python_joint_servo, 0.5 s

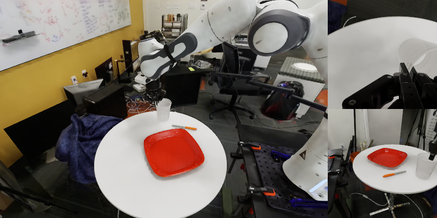R joints -11 47 -12 -81 5 122 -131, 659 -250 96, -11 -2 -99, -95 -31 11, 6. Camera 461 462 601, 17 -79 -58, -98 -22 1
arm.servo_j([-0.193, 0.822, -0.201, -1.413, 0.093, 2.121, -2.293])
arm.gripper.move(0.006)

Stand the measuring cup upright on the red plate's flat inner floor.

arm.servo_j([-0.183, 0.752, -0.208, -1.419, 0.082, 2.067, -2.296])
arm.gripper.move(0.000)
